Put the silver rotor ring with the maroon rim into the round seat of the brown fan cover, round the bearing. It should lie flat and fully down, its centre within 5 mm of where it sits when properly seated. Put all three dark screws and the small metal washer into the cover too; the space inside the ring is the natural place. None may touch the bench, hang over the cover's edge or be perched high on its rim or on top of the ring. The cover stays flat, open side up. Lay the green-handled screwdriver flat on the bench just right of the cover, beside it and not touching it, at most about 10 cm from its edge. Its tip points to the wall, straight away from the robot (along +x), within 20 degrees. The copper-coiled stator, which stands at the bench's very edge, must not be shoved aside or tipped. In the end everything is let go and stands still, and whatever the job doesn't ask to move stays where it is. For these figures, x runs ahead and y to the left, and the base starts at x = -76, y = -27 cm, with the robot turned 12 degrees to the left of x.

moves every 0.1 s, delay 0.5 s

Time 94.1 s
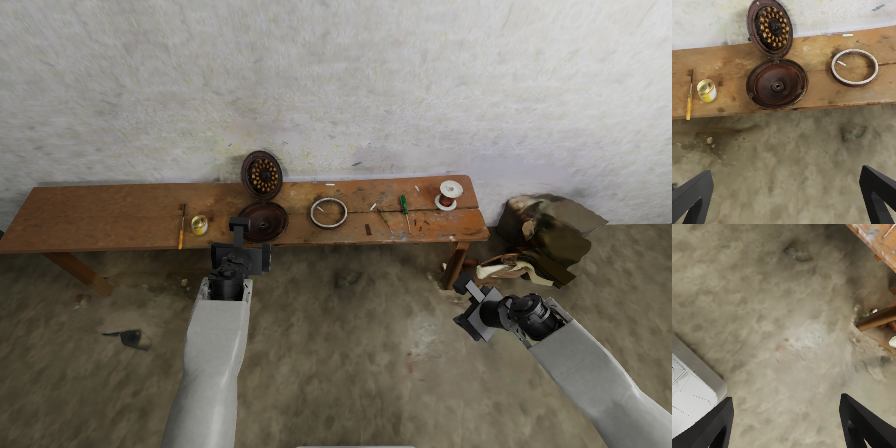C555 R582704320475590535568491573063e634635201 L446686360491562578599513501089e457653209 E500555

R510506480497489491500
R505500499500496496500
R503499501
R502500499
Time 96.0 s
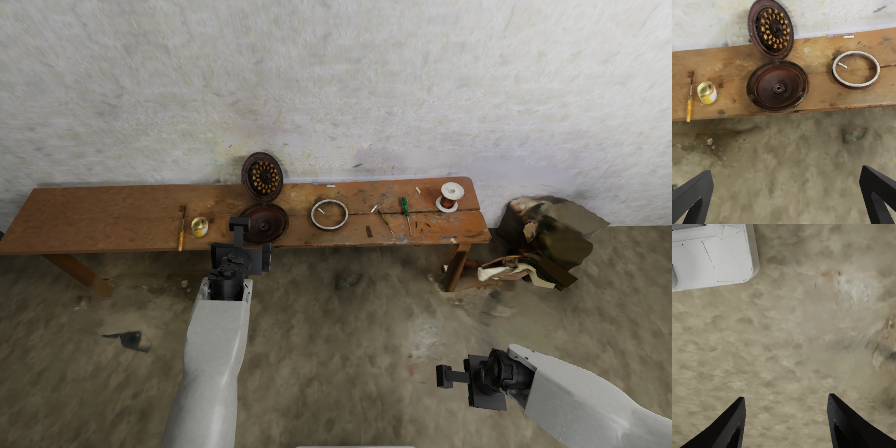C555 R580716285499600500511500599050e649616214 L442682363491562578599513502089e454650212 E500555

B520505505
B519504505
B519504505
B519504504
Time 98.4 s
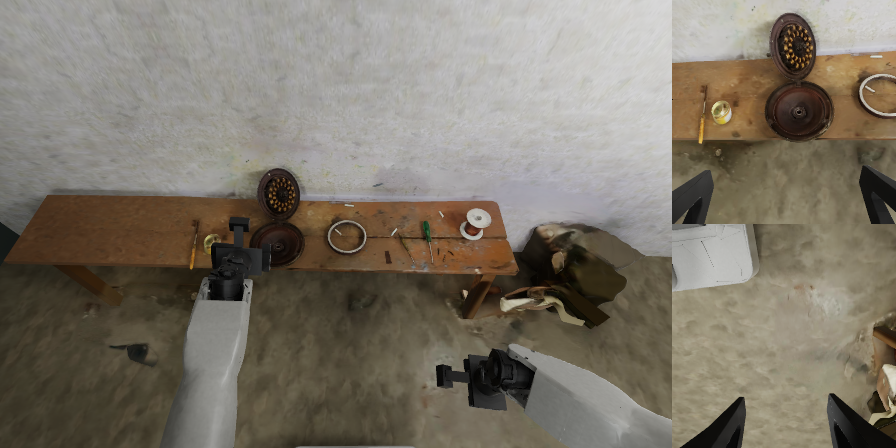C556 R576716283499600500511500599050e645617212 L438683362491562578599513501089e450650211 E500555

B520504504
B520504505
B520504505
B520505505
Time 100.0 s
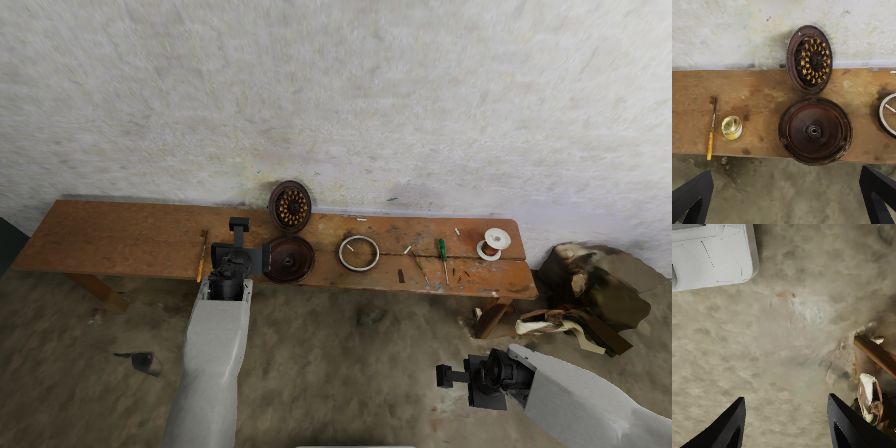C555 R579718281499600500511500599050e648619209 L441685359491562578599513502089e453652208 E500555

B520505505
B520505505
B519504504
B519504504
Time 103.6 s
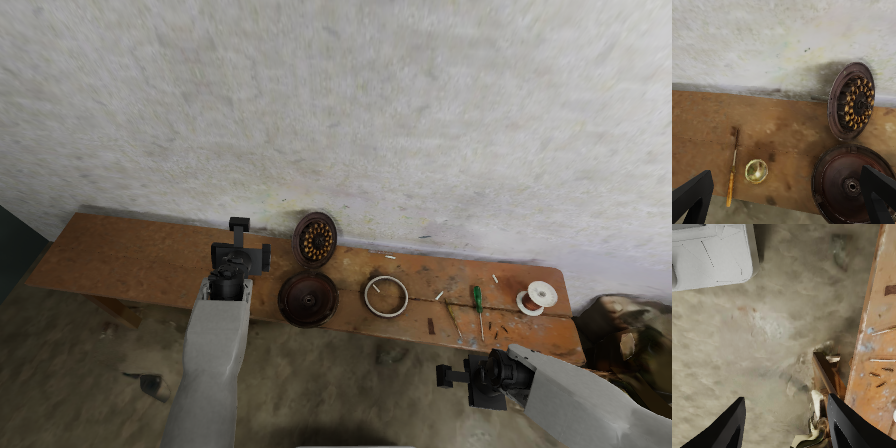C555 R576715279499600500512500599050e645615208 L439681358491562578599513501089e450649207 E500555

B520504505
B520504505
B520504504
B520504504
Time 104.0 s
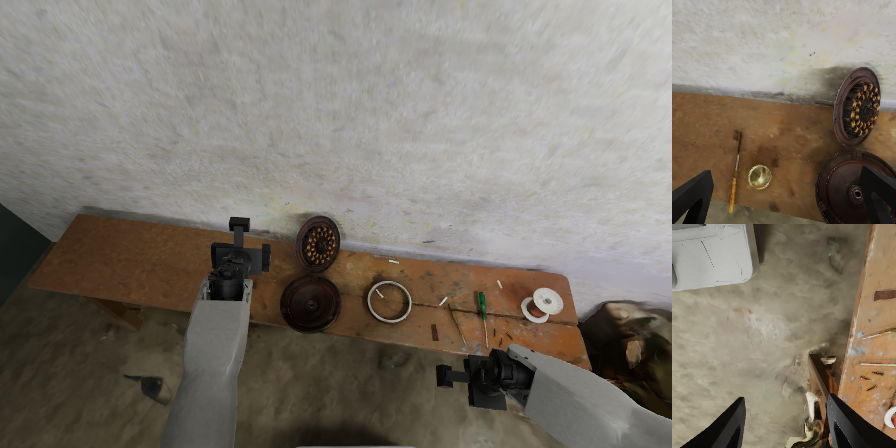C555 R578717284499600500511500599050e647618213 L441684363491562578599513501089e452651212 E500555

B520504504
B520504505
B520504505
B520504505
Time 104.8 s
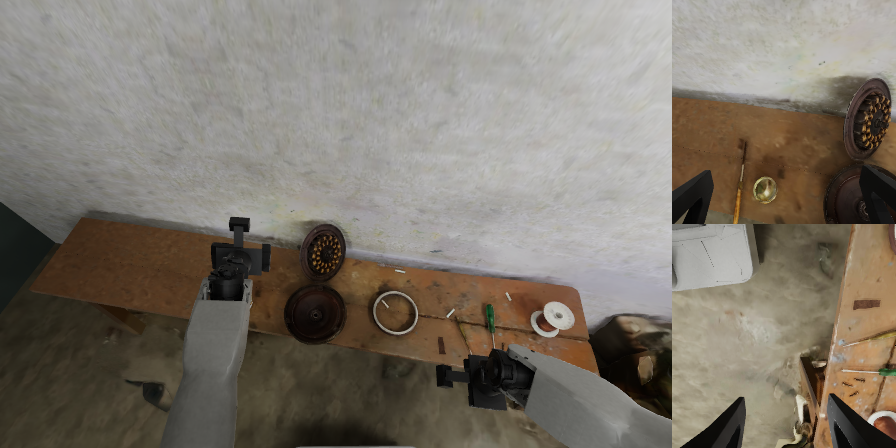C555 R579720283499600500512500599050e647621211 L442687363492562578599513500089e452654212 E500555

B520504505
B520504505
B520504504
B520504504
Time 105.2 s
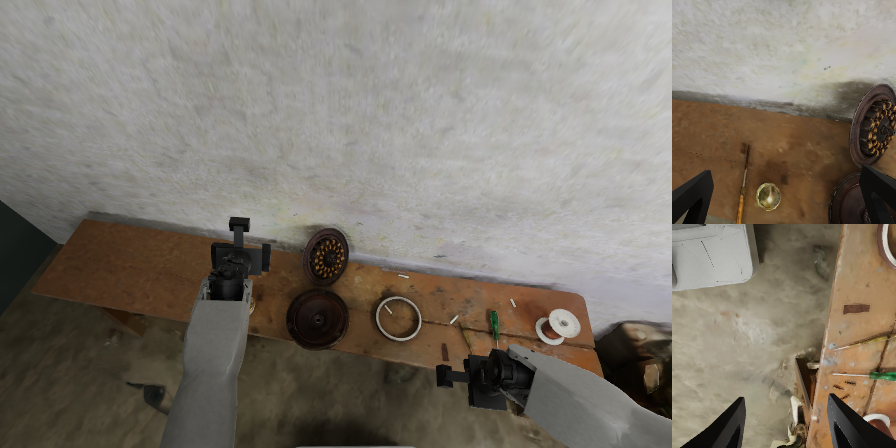C556 R578716278499600500510500599050e647617207 L440683355490562578599513502089e452650204 E500555

B520505504
B520505504
B520504505
B520504505
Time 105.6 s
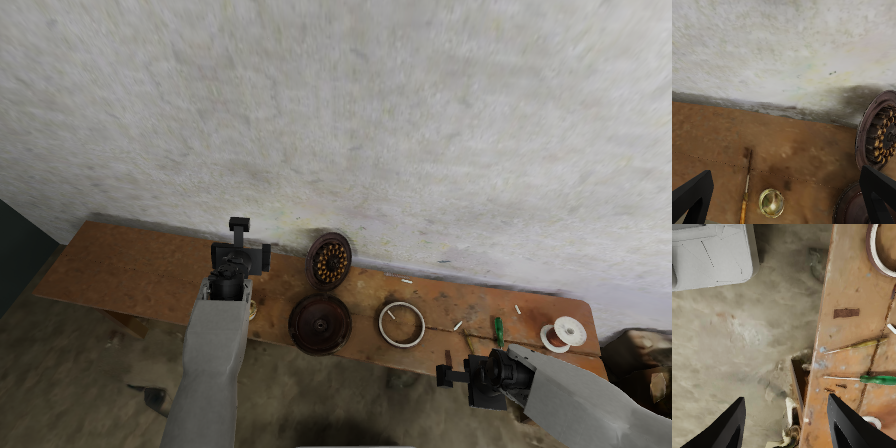C555 R580718283499600500512500599050e648618211 L443684362491562578599513501089e453652211 E500555

B519504504
B519504505
B519504505
B520504504
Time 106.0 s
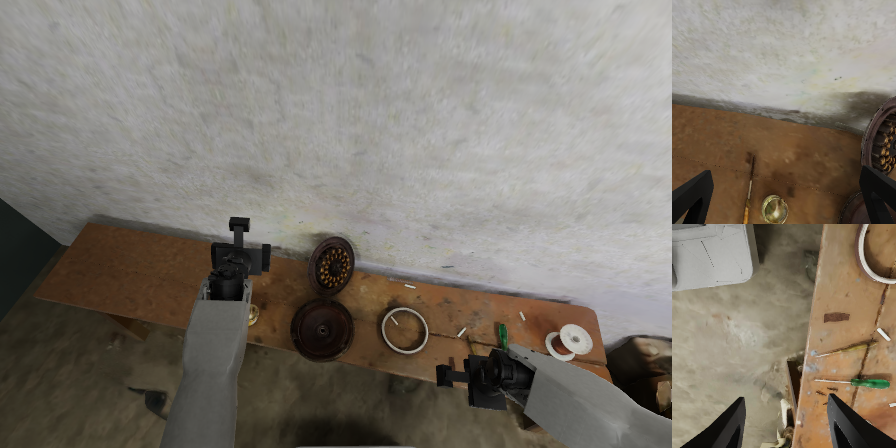C555 R579722280499600500512500599050e647622208 L442688360492562578599513500089e452656209 E500555

B520504504
B520504504
B520504504
B520504505
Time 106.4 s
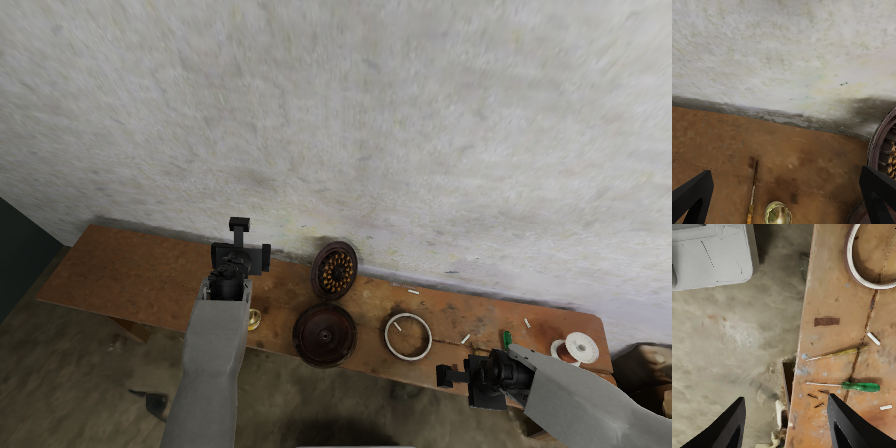C556 R576720279499600500512500599050e644621208 L439687358491562578599513501089e450654207 E500555

B520504505
B520504504
B520504504
B520504504
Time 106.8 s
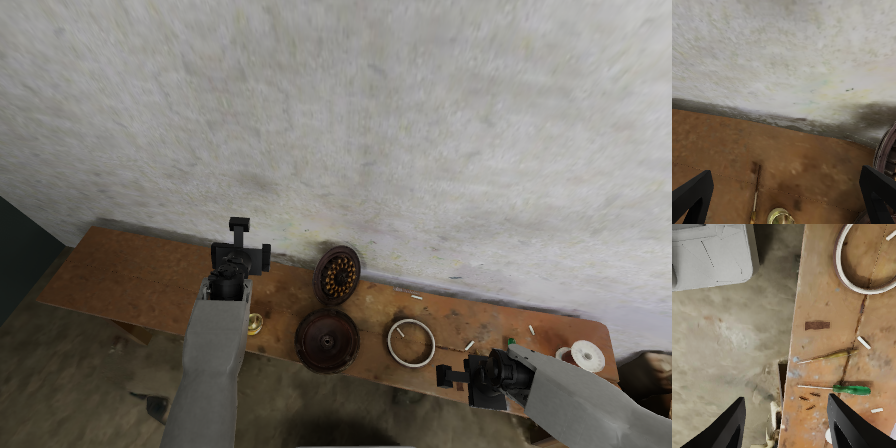C555 R577717281499600500511500599050e646617210 L440684360491562578599513501089e451651209 E500555

B519504504
B519504505
B519504505
B520504505
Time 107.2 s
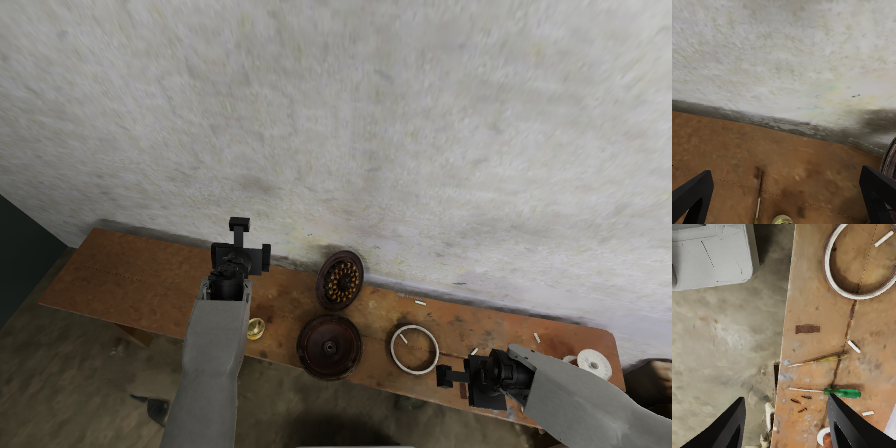C555 R576714283499600500511500599050e645615212 L439681362491562578599513501089e450648211 E500555

B520504505
B520504504
B520504504
B520504504
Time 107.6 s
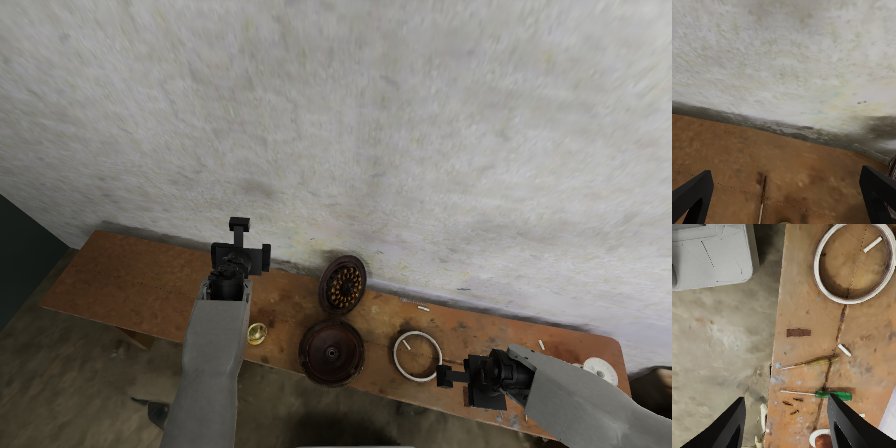C556 R575721280499600500512500599050e643622208 L438688359492562578599513500089e448655208 E500555

B520504504
B520504505
B520504505
B520504504
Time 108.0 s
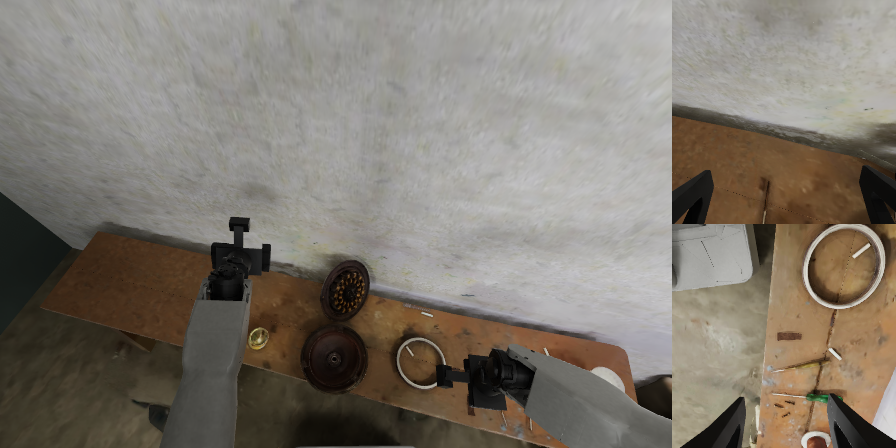C555 R578717282499600500512500599050e647618210 L441684361491562578599513501089e452652210 E500555

B520504504
B515503503
B510502502
B505501501
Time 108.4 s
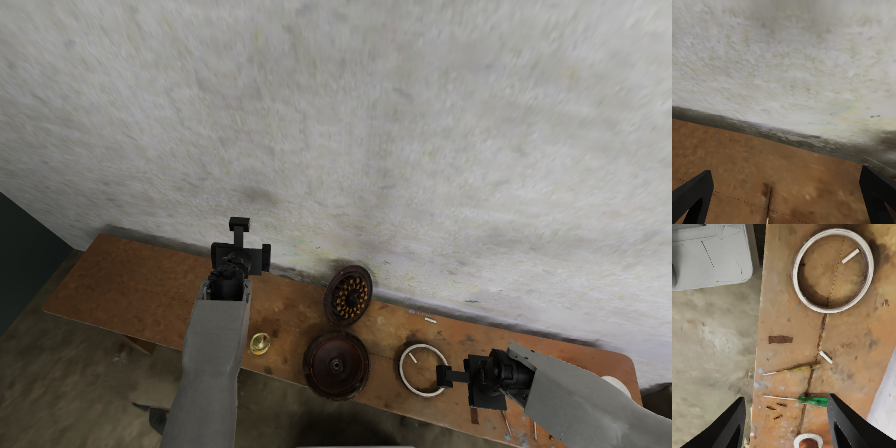C555 R578718282499600500511500599050e647618211 L441685361491562578599513502089e452652210 E500555

hold
hold
hold
R500507500e500507499 L500507500e500507500
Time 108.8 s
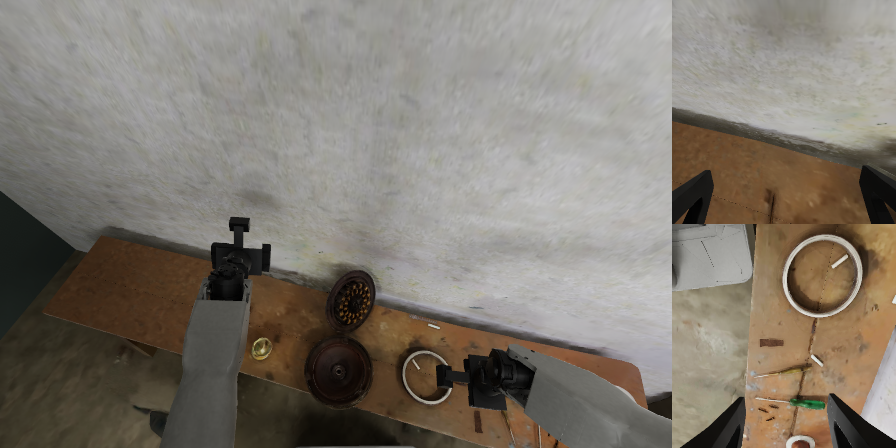C555 R578716282499600500512500599050e646617210 L441683361491562578599513501089e452651209 E500555

R500514500e500514499 L500514500e500514500
R500521499e500520499 L500520500e500520500
R500523499e500522499 L500522500e500522500
R499523499e500522499 L500523499e500523500
R499522499e501522500 L500522500e500523500
R500523499e501522499 L500522500e500523500
R501523500e500522499 L500522500e500523500
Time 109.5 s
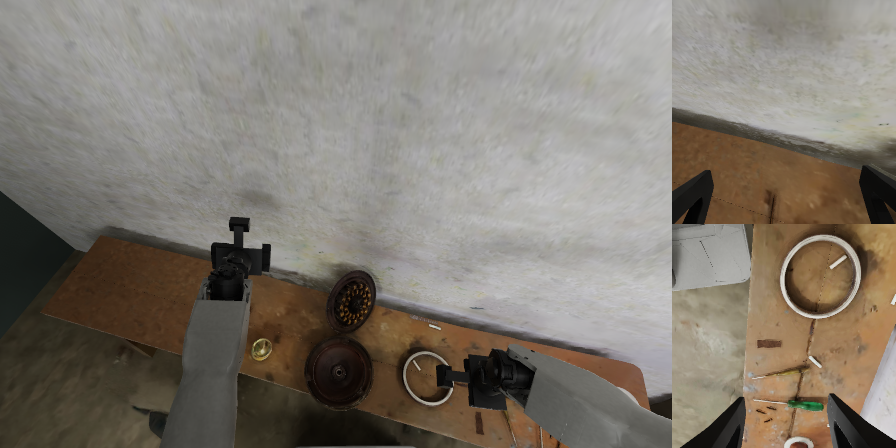C555 R578717281499600500512500599050e646618210 L441684360491562578599513501089e452651209 E500555

R500523499e500522499 L500522500e500522500
R499523499e500522499 L500522500e500522500
R500523499e501522500 L500522500e500523500
R500523499e501522499 L500522500e500523500
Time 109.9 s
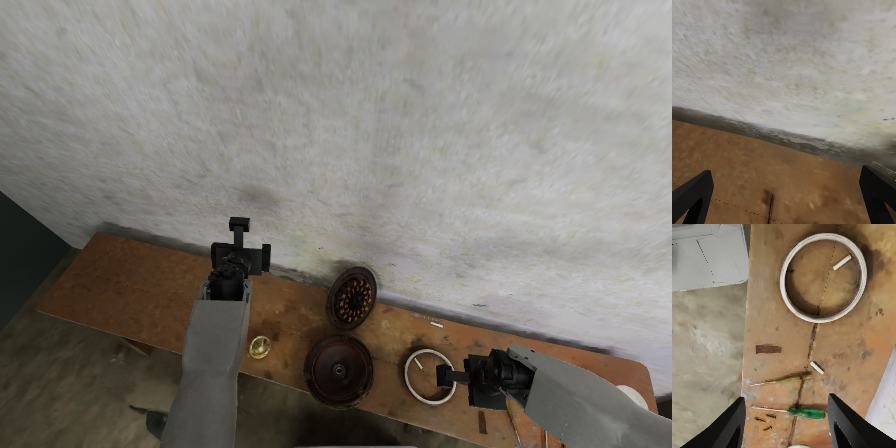C555 R577719282499600500511500599050e646619210 L440686360491562578599513501089e451653209 E500555

R500523500e500522499 L500522501e500523500
R499523499e500522499 L500522501e500523500
R499523499e501522499 L500522500e500523500
R500523500e501522499 L500522500e500523500
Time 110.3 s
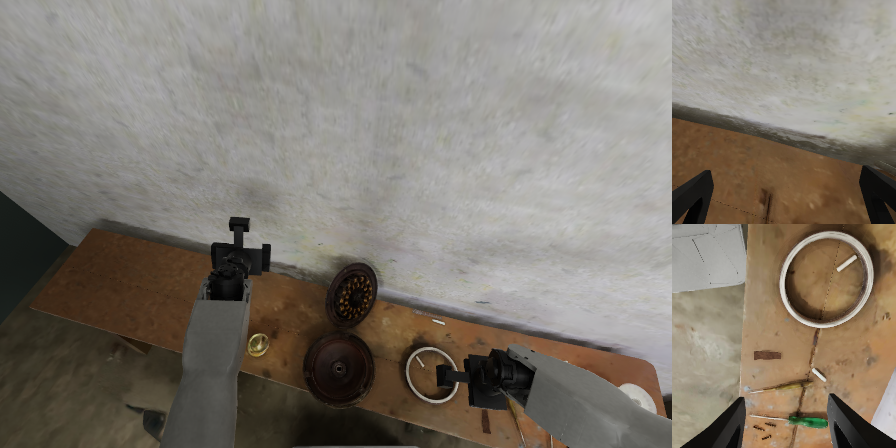C556 R579718282499600500511500599050e647619210 L441685360491562578599513501089e452652209 E500555

R500517500e500516499 L500516500e500517500
R500510500e500510499 L500510500e500510500
R500506499e501505499 L500505500e500506500
R500505499e501504499 L500503500e500505500
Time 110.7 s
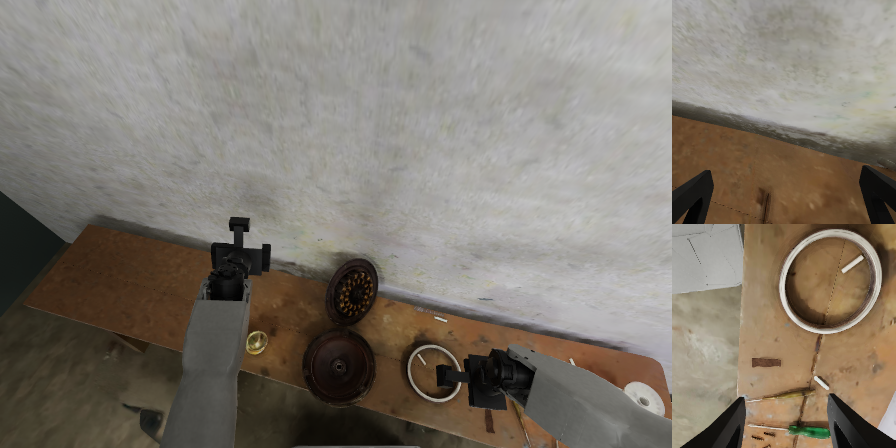C556 R577721279499600500512500599050e645621207 L440687358491562578599513501089e451654207 E500555

R501505500e501505499 L500504500e500506500
R501505500e502505499 L500504500e499507500
R500505499e502505500 L500504501e499507500
R499504499e501505500 L500504501e500506500
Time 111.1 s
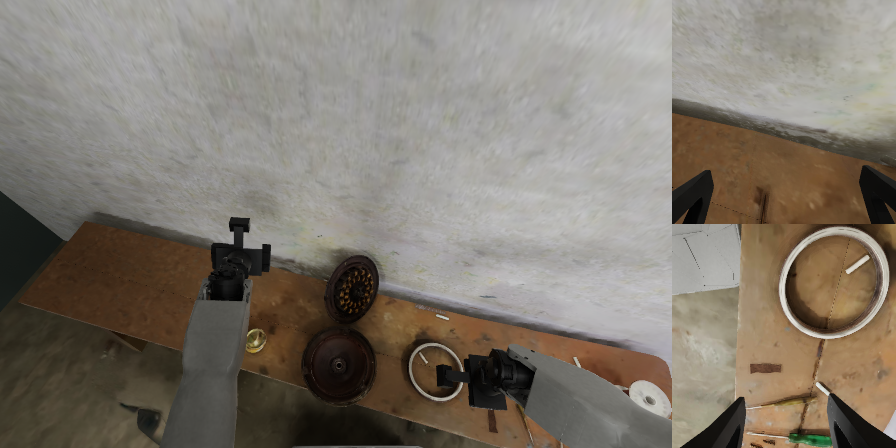C556 R577721285500600500512500599050e645621213 L439688363491562578599513501089e450655212 E500555

R500504500e501505499 L500503500e500506500
R500505500e501505499 L500504500e500507500
R500506499e501505500 L500505500e500507500
R499504499e501504499 L500503501e500505500
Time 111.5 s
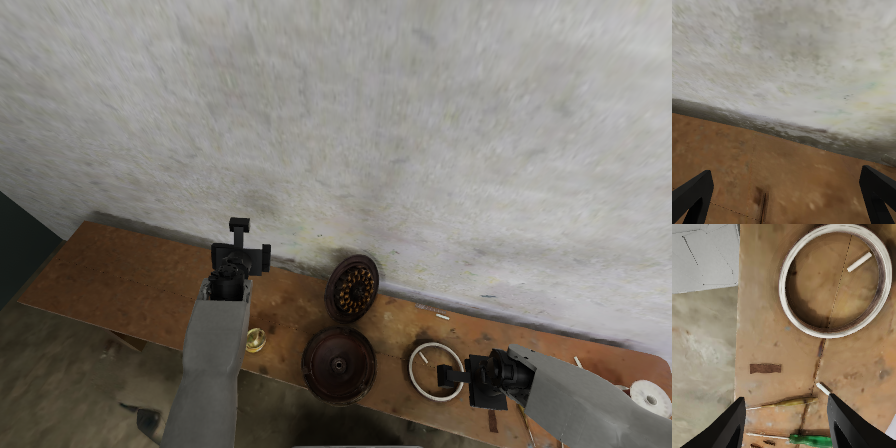C556 R577721285500600500512500599050e645621213 L439688363491562578599513501089e450655212 E500555

R500504500e501504499 L500503500e500505500
R500504499e501505499 L500504500e500506500
R500505500e502505500 L500504500e500507500
R500506500e501506500 L500504500e500507500
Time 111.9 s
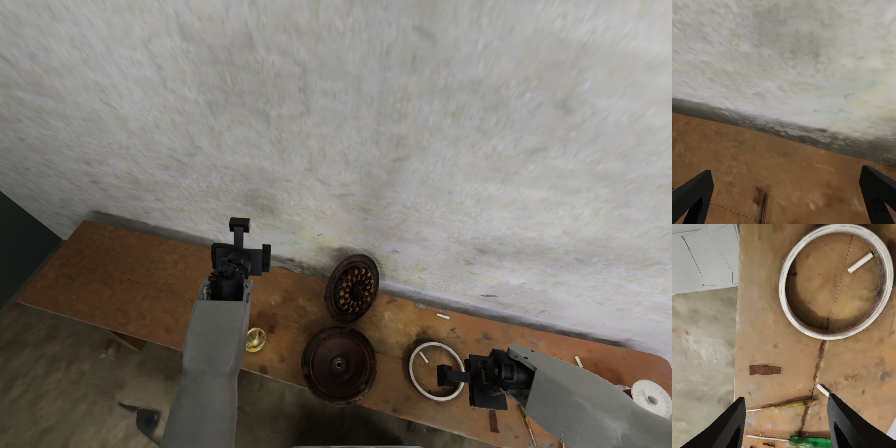C555 R580716283500600500511500599050e648616211 L441683361491562578599513501089e453650210 E500555

R499504500e501505499 L500503500e500506500
R500504499e501504499 L500503500e500506500
R500504499e502504499 L500502500e499505500
R500504499e501503500 L500502501e499504500
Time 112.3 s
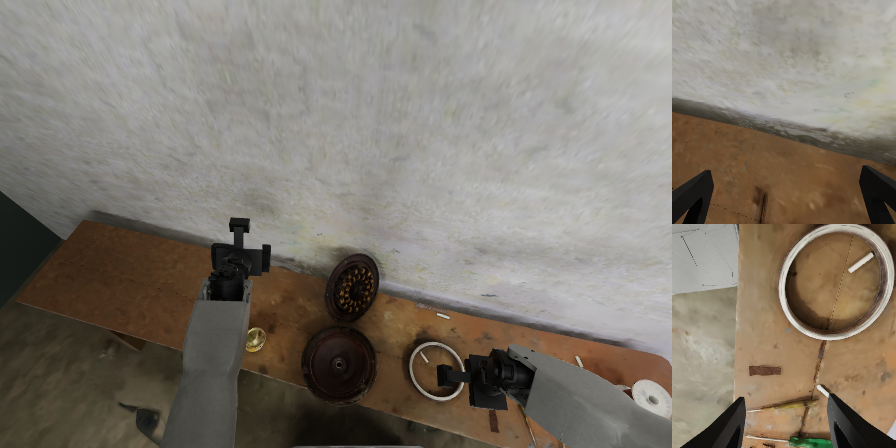C555 R580716283500600500511500599050e648616211 L441683361491562578599513501089e453650210 E500555

R499502499e501502499 Le500502500
Re500501499 Le500502500
Re500501499 Le500501500
hold
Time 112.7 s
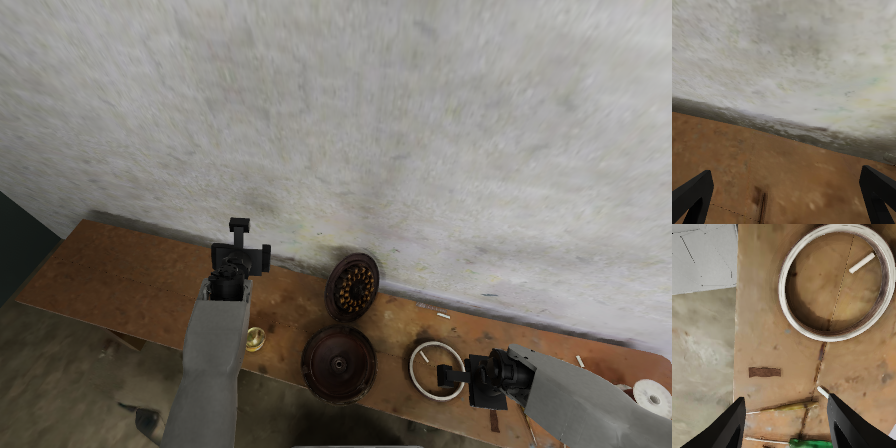C555 R580716283500600500511500599050e648616211 L441683361491562578599513501089e453650210 E500555

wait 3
R499513500500496501500
R498524500500492501500
R499539500500487500500
R496547502501484500500
R496553506501485500493
R496556506501486500493
R497551506501491500500
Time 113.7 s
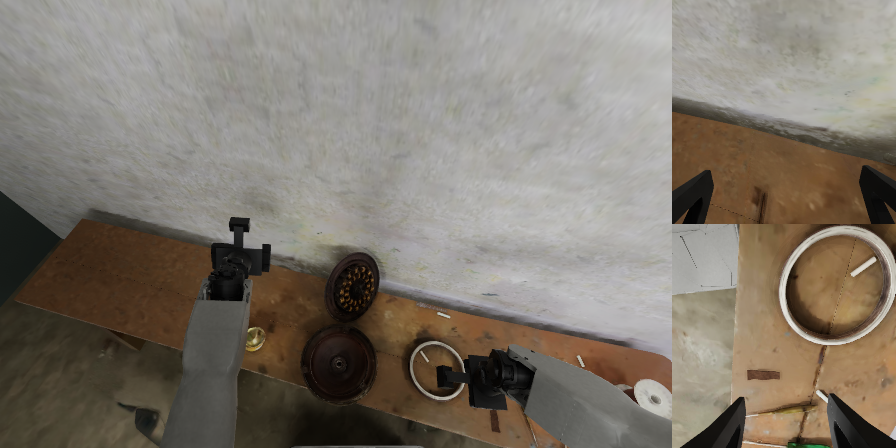C555 R579718280499600500509500600050e645617209 L442682361492562578599513500089e451649210 E500555

R497544505501495500500
R497532504
R498524504
R498513503
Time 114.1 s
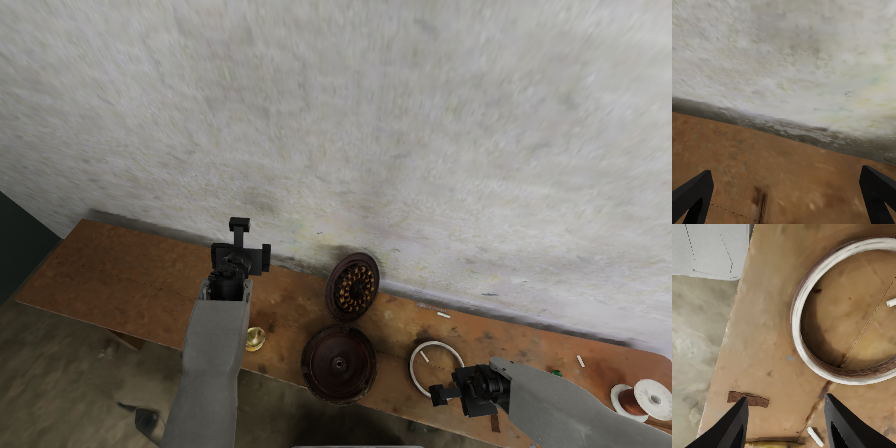C555 R578737279499600499488501599045e639622212 L442682361492562578599513500089e451649210 E500555

R499505503
R500502503
R500502503
R500501503
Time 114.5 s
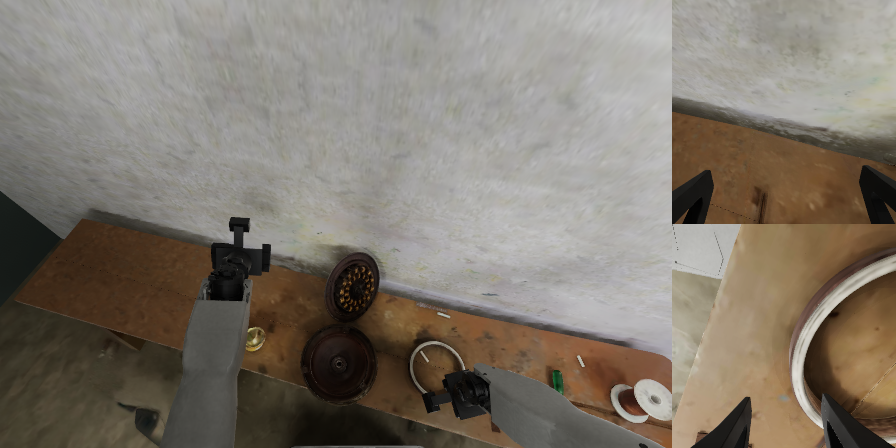C555 R578752279500600499481501598043e631629214 L442682361492562578599513500089e451649210 E500555

R501501502
R501502501
hold
hold
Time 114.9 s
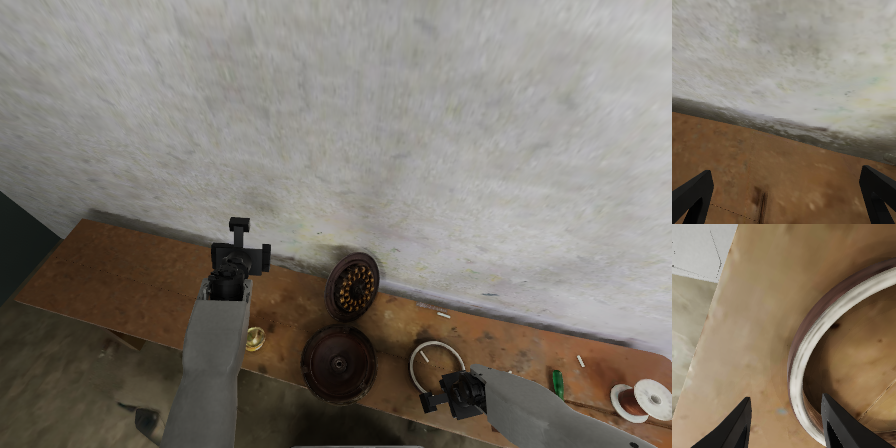C555 R577754280499600499481501598043e629630215 L442682361492562578599513500089e451649210 E500555

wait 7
R499504502
R499507504
R499511504
R496513503
R496512500
R498510499
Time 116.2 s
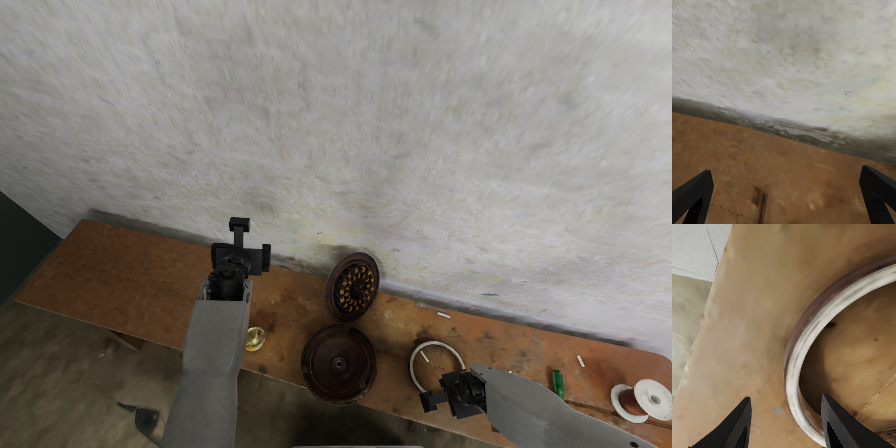C555 R577754280499600500481500598043e629630215 L442682361492562578599513500089e451649210 E500555

R499505500500499501460
R499502501500500500460
R499501501500500500472
R500501500500500500490
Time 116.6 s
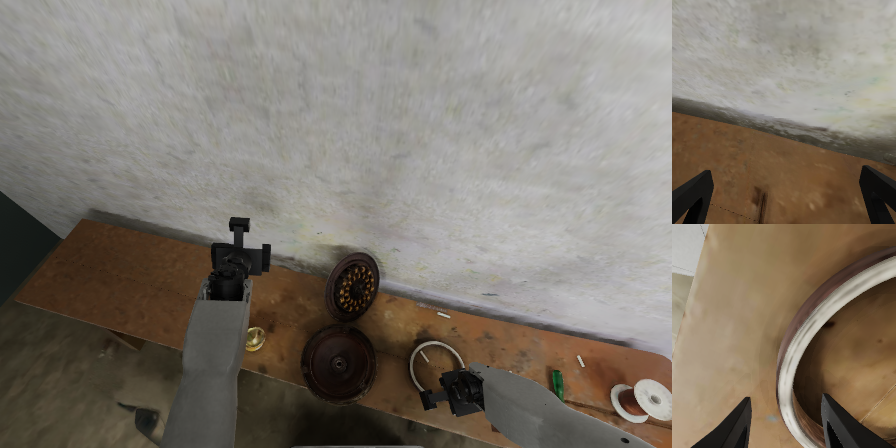C555 R578758282500600500481500598043e627632216 L442682361492562578599513500089e451649210 E500555

R500501500500500500490
R500501500500500500490
hold
hold
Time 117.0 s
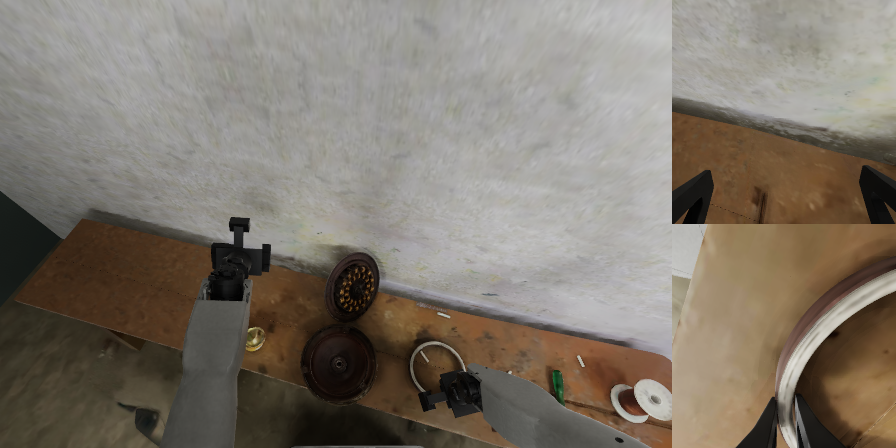C555 R577760281499600500480500598011e626633216 L442682361492562578599513500089e451649210 E500555

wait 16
R500488500
R500475499
R488459501
R483449507503500500490
R461456511505500501490
R443467512506500502490
R427483509506500503490
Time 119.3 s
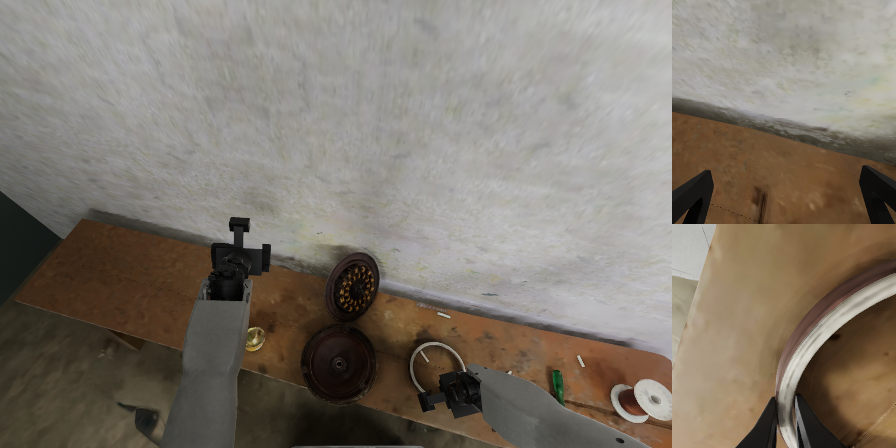C555 R576758280499600499480501598011e627632216 L442682361492562578599513500089e451649210 E500555

R417490510507499504490
R418495510507499504490
R422496512507499503490
R426496516507500503490
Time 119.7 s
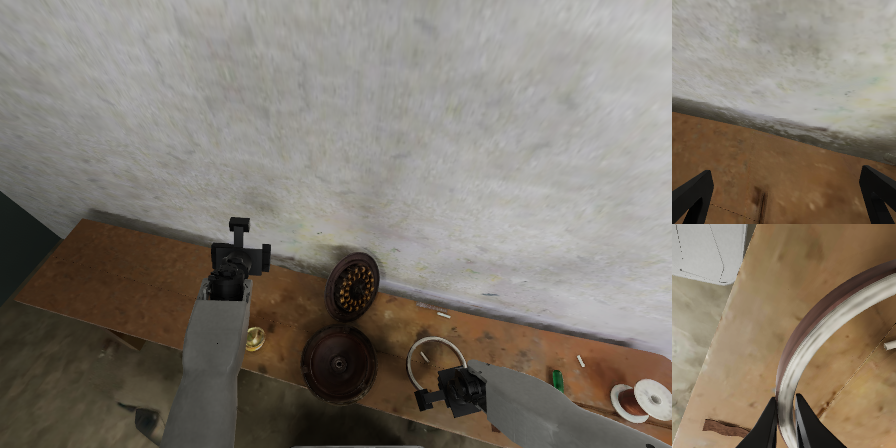C555 R570742281501600501481499598011e632628215 L442682361492562578599513500089e451649210 E500555

R426495518508501503490e445524502
R431498516507500503490e445522498
R436503510506500503490
R454510503503500502490
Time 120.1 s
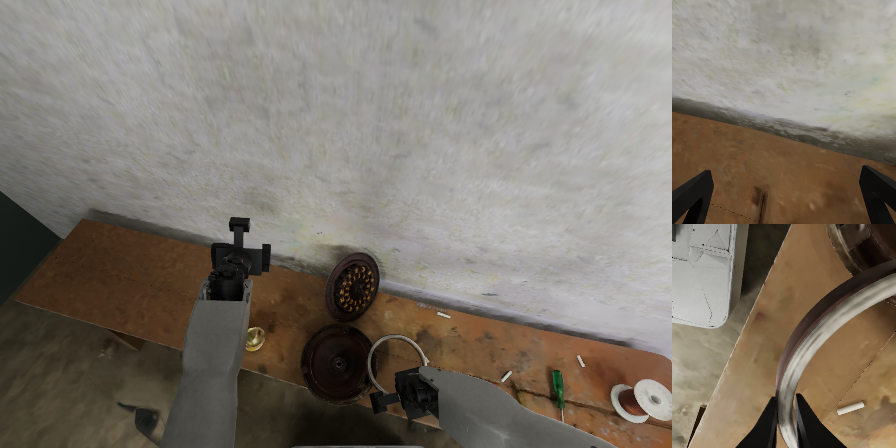C555 R541740281498600507479493598011e619637218 L442682361492562578599513500089e451649210 E500555

R472513504503500501490
R487508505e482506493
R496501508503501501490e492504493
R497498505
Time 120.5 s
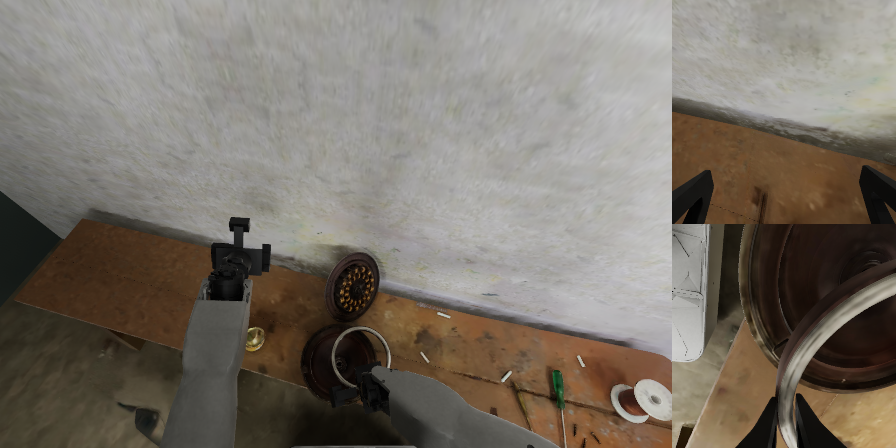C555 R517740286497599515480485597011e601644219 L442682361492562578599513500089e451649210 E500555

R497498503
R496497504
R495497506
R495497505
